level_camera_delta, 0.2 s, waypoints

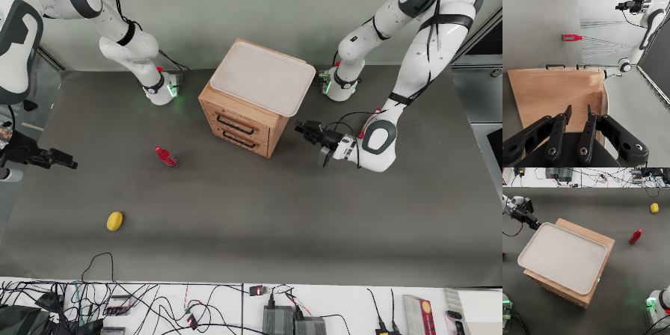R 162 763 449, -83 15 54, -15 -99 4, 38. Camera 1046, -3 94 34, 100 4 0

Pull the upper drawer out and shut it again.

R469530454499503496501
